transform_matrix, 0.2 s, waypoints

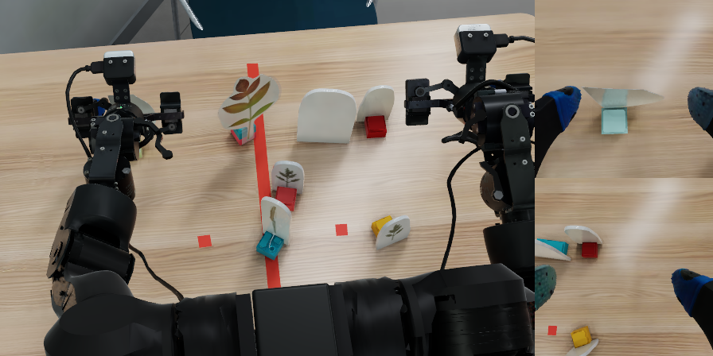R 393 -282 222, 67 -2 -74, -4 -100 -1, 92. L 492 177 108, 72 -2 -70, -4 -100 -1, 90. Camera -154 39 1120, 44 -5 -90, -11 -99 0
right matrix: 0.737 -0.038 0.675 0.393 -0.031 -0.999 -0.022 -0.282 0.675 -0.005 -0.738 0.222; gripper: 0.092
left matrix: 0.698 -0.038 0.715 0.492 -0.032 -0.999 -0.021 0.177 0.715 -0.008 -0.699 0.108; gripper: 0.090

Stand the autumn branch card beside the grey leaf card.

right matrix: 0.738 -0.039 0.674 0.393 -0.032 -0.999 -0.022 -0.282 0.674 -0.005 -0.738 0.221
left matrix: 0.693 -0.043 0.720 0.468 -0.030 -0.999 -0.030 0.177 0.720 -0.001 -0.694 0.150
